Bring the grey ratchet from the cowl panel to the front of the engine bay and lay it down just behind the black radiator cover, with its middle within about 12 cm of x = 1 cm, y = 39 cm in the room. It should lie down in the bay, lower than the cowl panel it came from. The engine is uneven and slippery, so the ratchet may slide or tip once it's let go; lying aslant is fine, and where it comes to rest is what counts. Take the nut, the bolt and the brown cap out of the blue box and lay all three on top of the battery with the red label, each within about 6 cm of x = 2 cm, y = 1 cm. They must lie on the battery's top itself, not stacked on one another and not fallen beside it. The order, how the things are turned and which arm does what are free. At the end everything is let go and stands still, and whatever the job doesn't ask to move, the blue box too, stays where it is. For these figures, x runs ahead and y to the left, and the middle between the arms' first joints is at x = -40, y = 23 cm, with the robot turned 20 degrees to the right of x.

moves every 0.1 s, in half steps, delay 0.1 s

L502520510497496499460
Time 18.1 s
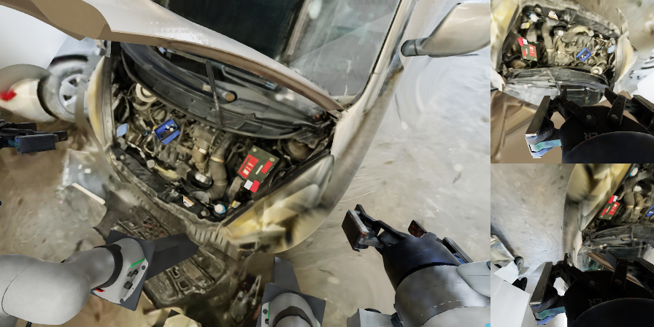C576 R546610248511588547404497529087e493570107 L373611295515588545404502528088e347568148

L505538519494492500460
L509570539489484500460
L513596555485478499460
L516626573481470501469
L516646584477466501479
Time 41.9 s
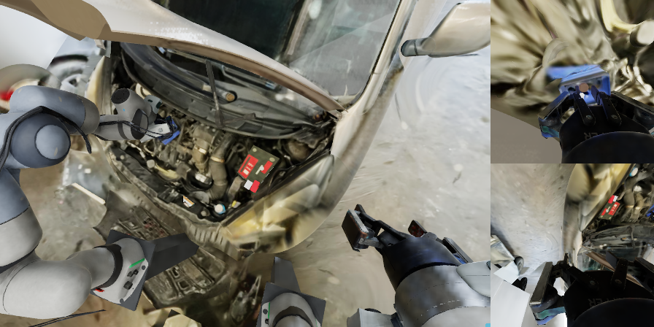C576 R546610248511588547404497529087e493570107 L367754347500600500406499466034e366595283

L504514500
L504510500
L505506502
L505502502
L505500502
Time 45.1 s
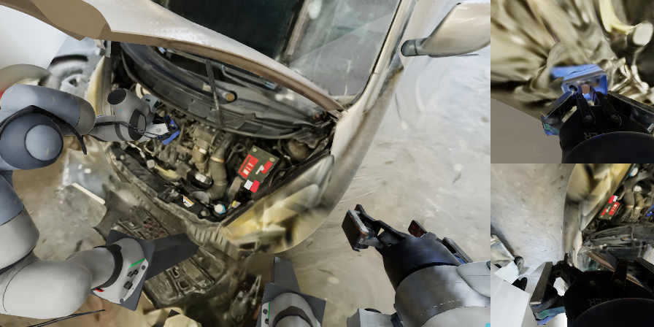C576 R546610248511588547404497529087e493570107 L368748347500600503406501467023e366589280

L541334456494506500490
L561318446494508500490
L597340424494510502490
L621370403494510502490
L643418387494508502490
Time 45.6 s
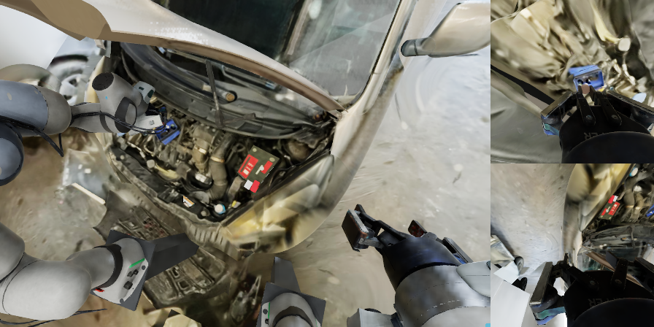C576 R546610248511588547404497529087e493570107 L376725345501600502404502471023e368572270

L651454381495506504490
L651476381495506504490
L648484391498506505490
L645484398500506504490
L643482404501506504490
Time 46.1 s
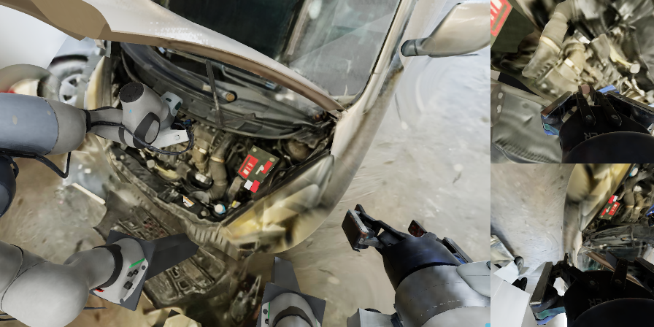C576 R546610248511588547404497529087e493570107 L410717325501600499402501478023e382563258

L642480406501508504490
L640480409503508503490
L637480412504508505490
L634480415504508505490
L631480428504506505490
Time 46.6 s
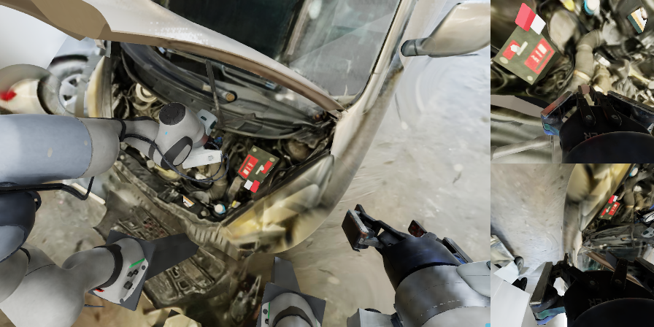C576 R546610248511588547404497529087e493570107 L440717306502600498401501483023e394563251

L627484440504506505490
L618498467502506506490
L612514489502506506490
L599530517501506508490
L591544535501504508490
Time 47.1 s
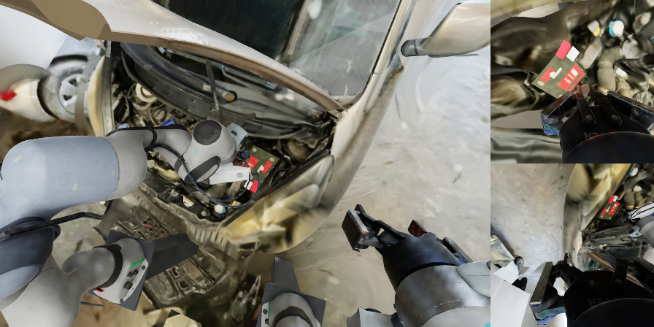C576 R546610248511588547404497529087e493570107 L465715295503600499401503488023e404565246

L578546545501504508490
L570546548503504507490
L556542540503502507490
L545538534503502507490
L528536523501502508490
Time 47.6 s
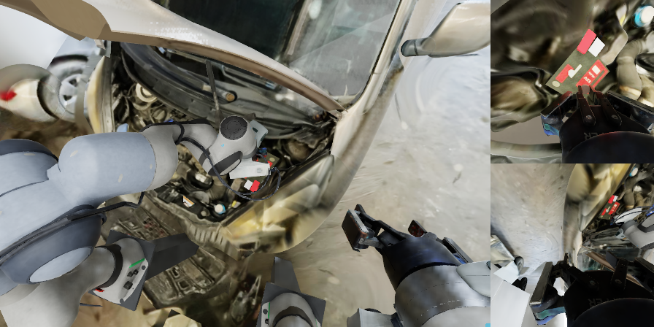C576 R546610248511588547404497529087e493570107 L478723300504600499400503491023e412575250

L518536519501500508490
L508530514503500507490
L502522512503500507490
L500510511503500507490
L500502511505500507490
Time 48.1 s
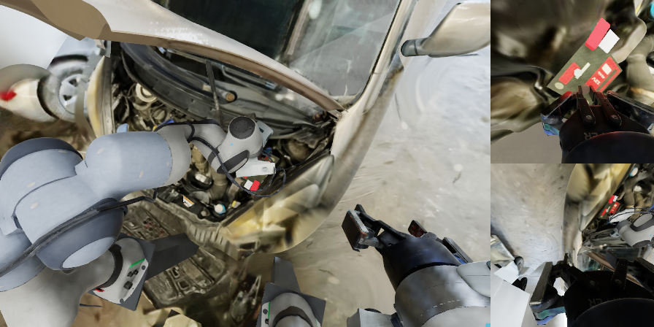C576 R546610248511588547404497529087e493570107 L482730301503600498400503492023e415582253

L500496511505500507490
L497496510505500507490
L497496510505500507490
L497496510505500507490
L497496510505500507490
L497496510505500507490
L497498508503500507490
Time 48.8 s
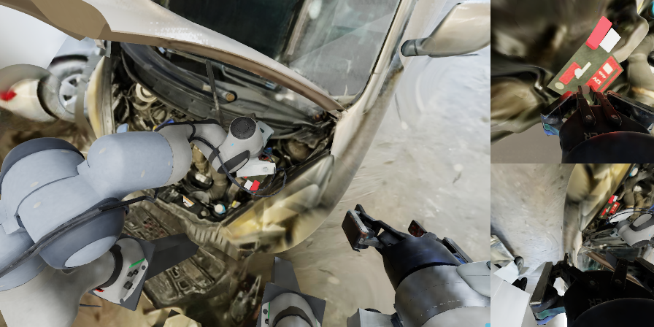C576 R546610248511588547404497529087e493570107 L482730302503600499400502492023e416582253

L496498506502500506490
L496500506
L495502504
L493502505
L495502504
L495500504
L495500504
L495500504
L495500504
L495500504
L494500502
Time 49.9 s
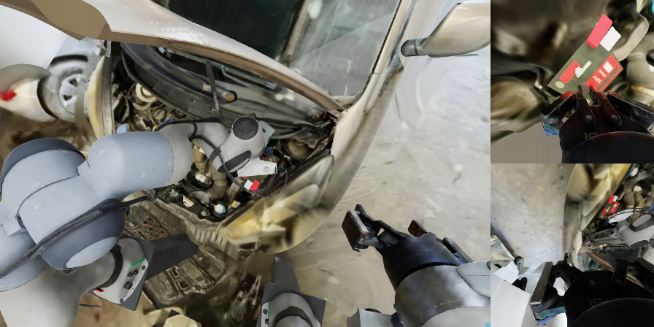C576 R546610248511588547404497529087e493570107 L482730302501600500400501492023e416582253

hold
hold
hold
hold
L500500500500500500514
L500498500500500500512
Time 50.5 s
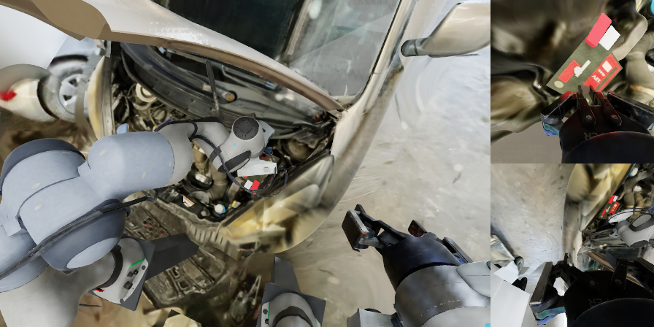C576 R546610248511588547404497529087e493570107 L481730303500600500400500492023e416582252

L500496500500500500512
L500492500500500500507
L497470499
L494446496
L460428479500494500500
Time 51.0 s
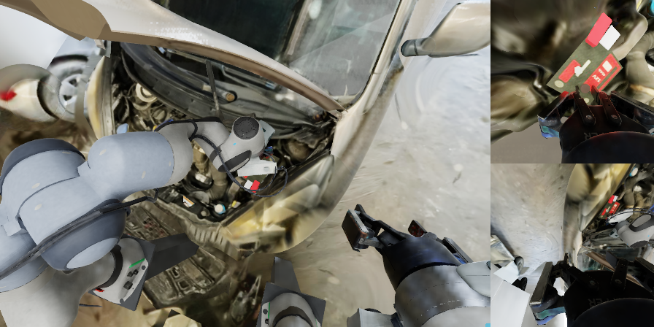C576 R546610248511588547404497529087e493570107 L482729303500600500400500492035e415581252

L423416463500490500500
L368418453498482501483
L326422450498478501483
L307438483499476498483
L302454515500474494500
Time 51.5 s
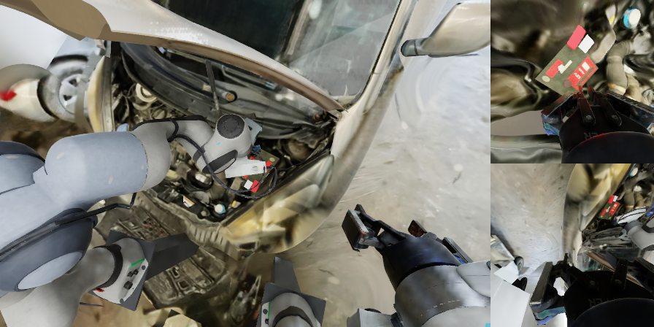C576 R546610248511588547404497529087e493570107 L467719301497600500401497484019e409571249

L305470544499474492500
L314480562499476492500
L323486569499476492500
L330488571501478491500
L336488570501478491500
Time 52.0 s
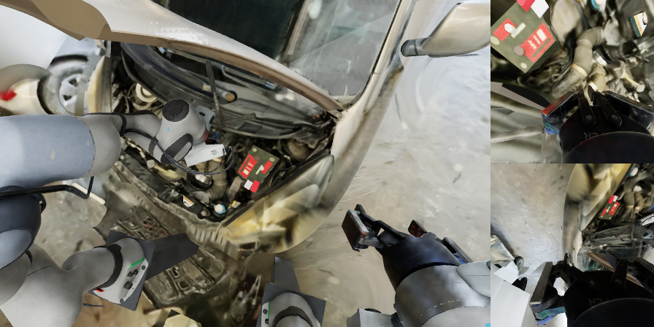C576 R546610248511588547404497529087e493570107 L431716313496600500405496468017e394562251

L338488570501478491500
L339486571501478491500
L340488573503478492500
L347488575503478492500
L353490579503480492500
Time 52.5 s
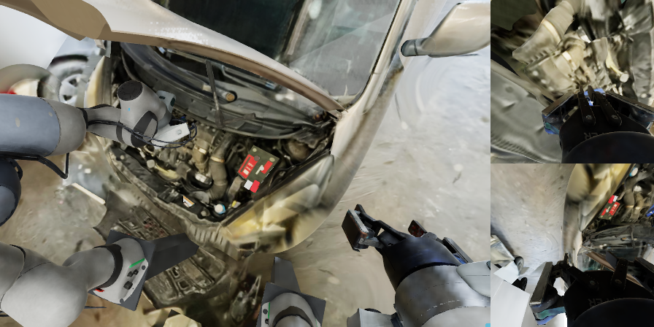C576 R546610248511588547404497529087e493570107 L398716329497600499412497453017e382563258

L370508579502482493500
L383528575500484494500
L412562571500490494500
L436588568500494494500
L460602558498498494500
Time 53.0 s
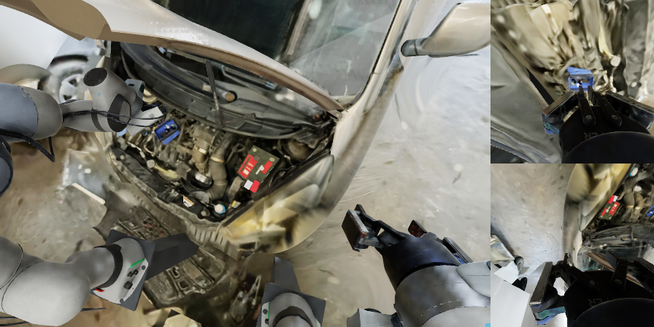C576 R546610248511588547404497529087e493570107 L373717342497600500417498444017e373567264

L476606554500500494500
L490598547502500493500
L498588539503500490500
L503572529505500490500
L505558519505500490500
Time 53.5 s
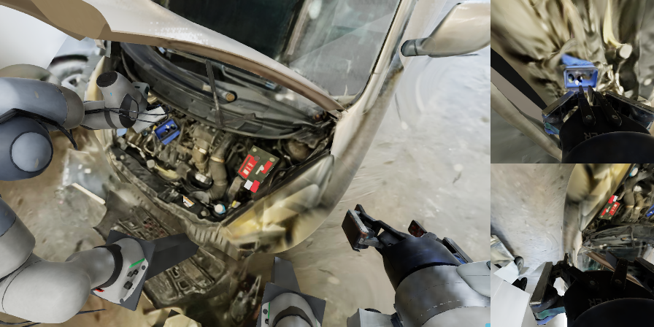C576 R546610248511588547404497529087e493570107 L367735349496600498418495443017e372581276

L506542515505500492500
L508530510505500492500
L508516510505500492500
L509508507505500492500
L509504507505500492500
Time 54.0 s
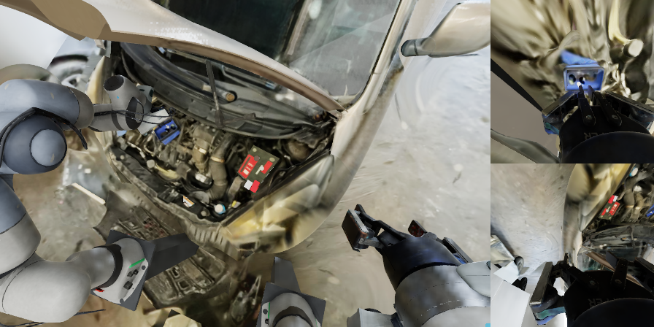C576 R546610248511588547404497529087e493570107 L366741351496600498418495443017e371587279

L508502505505500492500
L508504505505500490500
L508504503505500490500
L508504503505500492500
L506504504503500492500
L506504504503500492500
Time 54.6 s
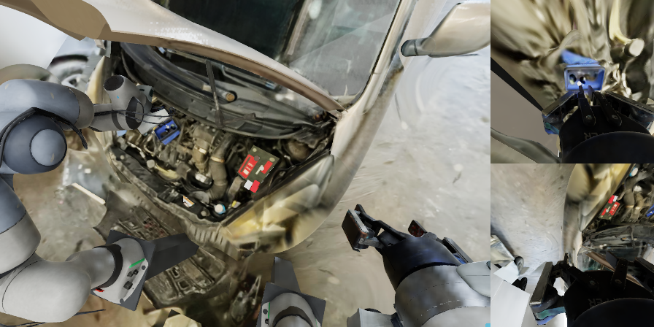C576 R546610248511588547404497529087e493570107 L366741351496600498418496443017e371587279

L506504504503500492500
L506504504503500492500
L508504503503500492500
L507504502503500492500
L505504502503500492500
L505504502503500492500
L503504503504500494500
L503502503504500494500
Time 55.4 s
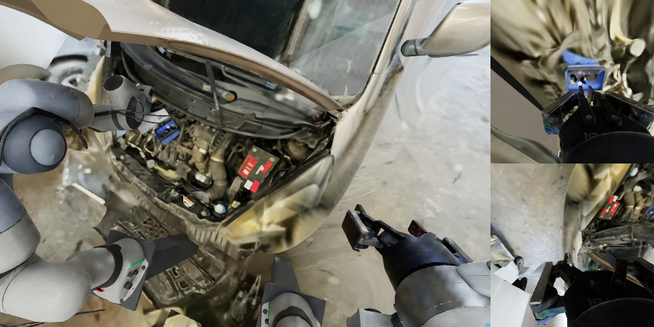C576 R546610248511588547404497529087e493570107 L367741351497600498418497443017e371587279

L505502502504500494500
L505502502504500494500
L505502502504500494500
L504502500502500495500
L504504500502500495500
L504504500502500495500
L504504500502500495500
L504502500502500495500
L505508502502500495500
L506514504502500495500
L504516505
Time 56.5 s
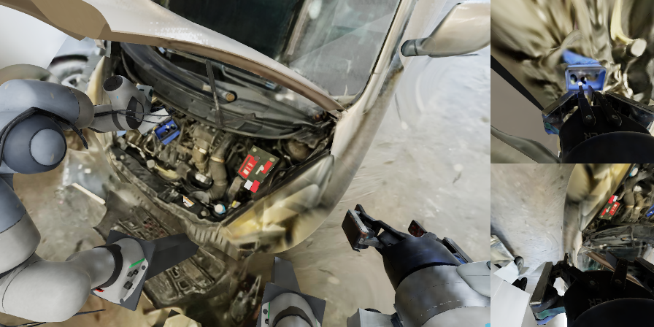C576 R546610248511588547404497529087e493570107 L367742351498600499418497443017e371588280

L505520507
L503522507
L504520509
L504520509
L505520509
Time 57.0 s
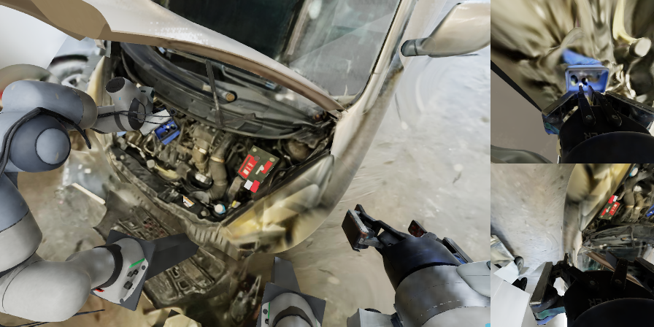C576 R546610248511588547404497529087e493570107 L367745351498600498418497443017e371590281

L505518507
L504520505
L504520505
L502518506
L502520506
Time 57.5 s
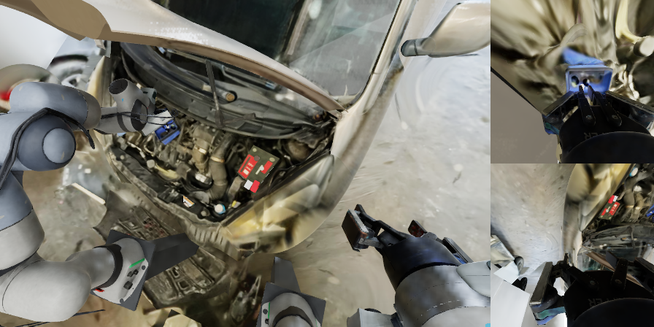C576 R546610248511588547404497529087e493570107 L367748352498600498418497443017e371593282

L502520506
L504518505
L503518503
L503516503
L503516503
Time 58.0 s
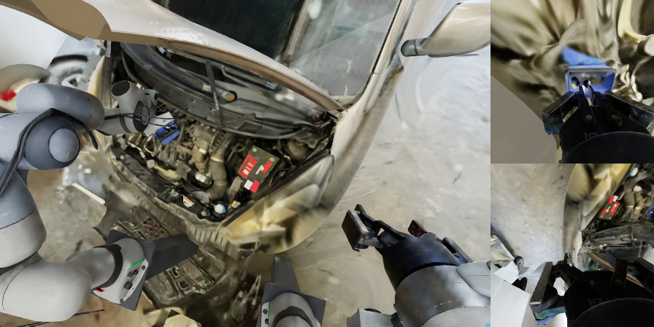C576 R546610248511588547404497529087e493570107 L367751352498600498418497443017e371595283

L503516503
L503512503
L503508503
L503504503
L503502503
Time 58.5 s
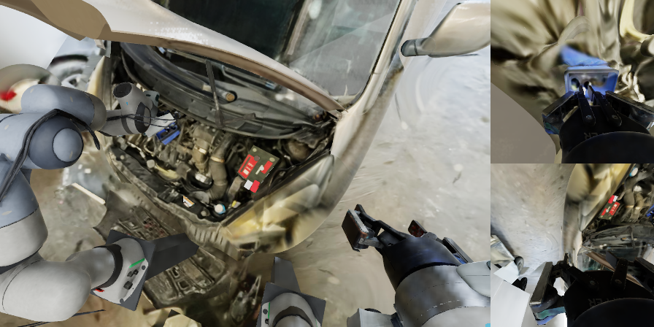C576 R546610248511588547404497529087e493570107 L367753352498600499418498443017e371597283

hold
hold
hold
L502500499500500500483
L502498499500500500483
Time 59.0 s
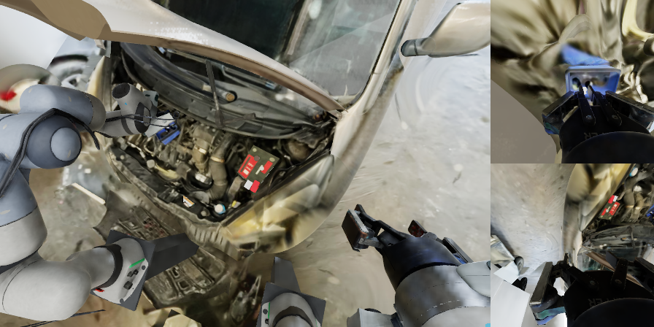C576 R546610248511588547404497529087e493570107 L368754352500600500418500443017e370597284

L502498499500500500483
L500498500500500500495
L499498498500500500495
L499498498500500500495
L499492492
L499488486
L498482479
L497478471
L497468471
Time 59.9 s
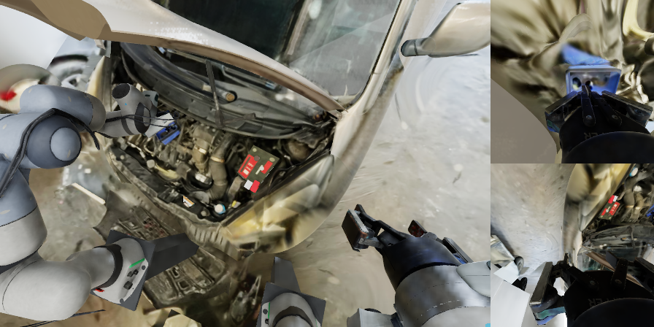C576 R546610248511588547404497529087e493570107 L368754352500600500418500443005e370597284

L498460473
L499448477
L498440479
L500424478
L502410473
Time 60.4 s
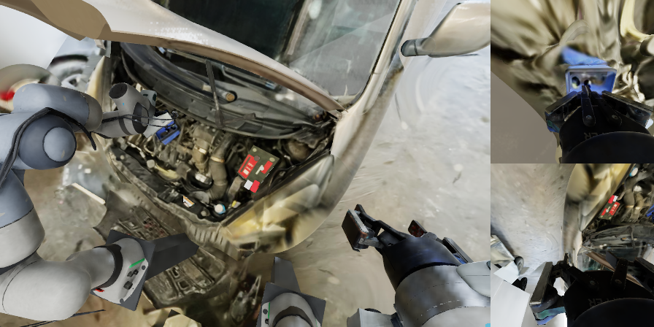C576 R546610248511588547404497529087e493570107 L367750352500600501418501443005e370593282

L512380459496506501495
L519356445494510502495
L546336424493516503495
L566324406493520503495
L599354386493524505495
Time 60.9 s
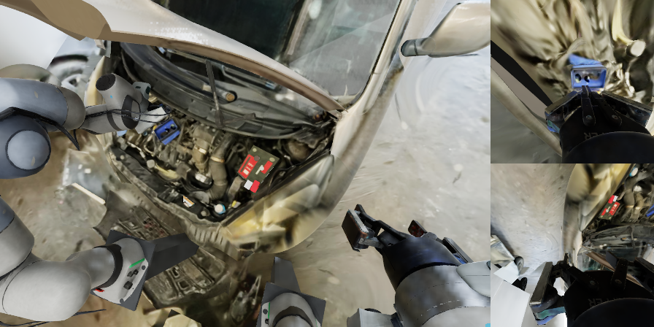C576 R546610248511588547404497529087e493570107 L372731351502600503415503447005e371579275

L623392370494524507495
L640436364494524507495
L647468365495520508495
L649484375497520508495
L649488386498518507495
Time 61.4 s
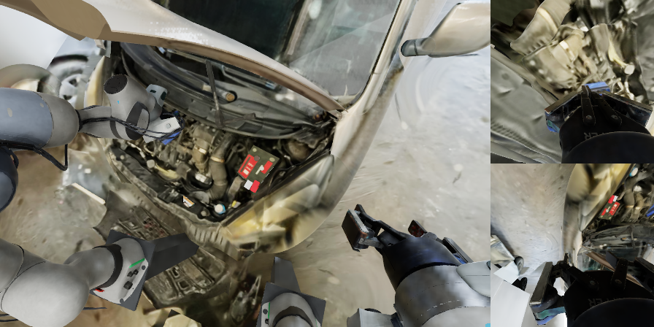C576 R546610248511588547404497529087e493570107 L399716332503600500408503460005e380564260

L649486393500518506495
L646484396502518506495
L645480398502518506495
L641480400504518505495
L633480405504518505495
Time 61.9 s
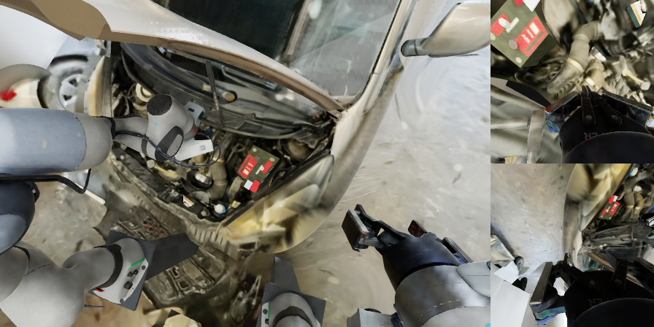C576 R546610248511588547404497529087e493570107 L431717313502600498404502473005e392563252

L627482414504516505495
L617484426504516505495
L611488437504514505495
L599502451503512507495
L590518461501510508495
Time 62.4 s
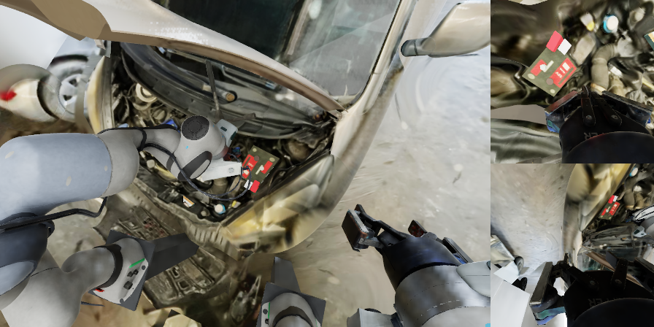C576 R546610248511588547404497529087e493570107 L457715297504600500401503484005e402563245

L578532474501510508495
L571542483501508508495
L555546492502506510495
L543546496502504510495
L528544500502502510495
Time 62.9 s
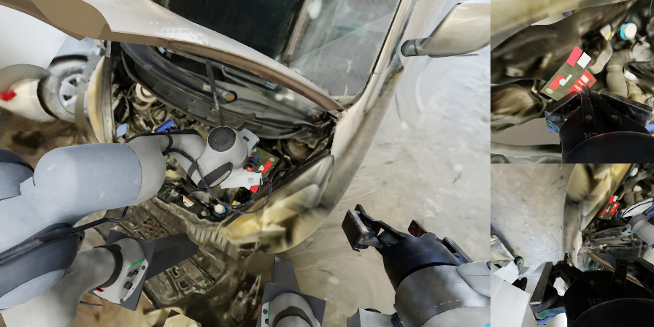C576 R546610248511588547404497529087e493570107 L472720291504600499400504491005e409569245

L516542502501502508495
L503534503503500507495
L500526504503500507495
L498516505505500507495
L498506505505500507495
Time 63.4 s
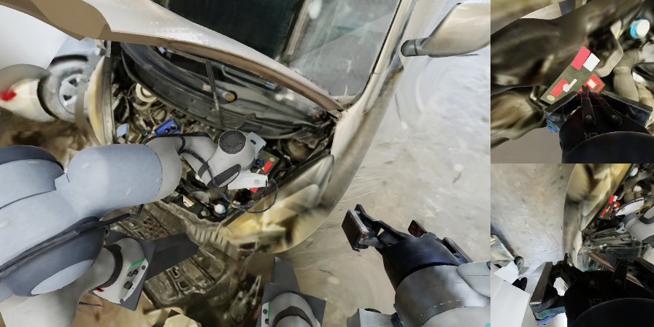C576 R546610248511588547404497529087e493570107 L475727291502600498400502492005e414574247

L498500505504500505495
L498498505504500505495
L498498505504500505495
L497498503504500505495
L497498503504500505495
L497500503504500505495
L497500503504500505495
L497500503504500505495
L497500503504500505495
L497500503504500505495
L497500503504498505495
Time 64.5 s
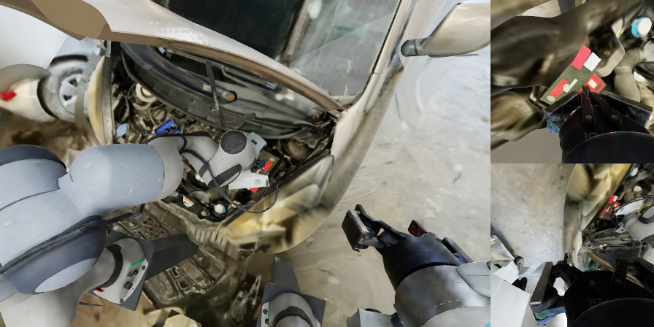C576 R546610248511588547404497529087e493570107 L475728291502600498400502492005e414575247

L496500501
L496500501
L494500502
L494500502
L495500504
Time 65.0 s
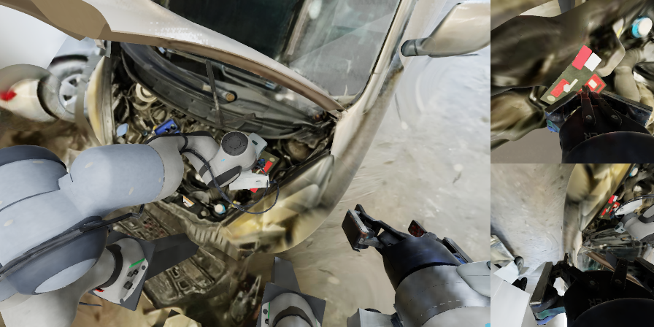C576 R546610248511588547404497529087e493570107 L476728291501600499400501492005e414575247

L495500504
L495500504
L494500502
L494500502
L494500502
L496500501
L496500501
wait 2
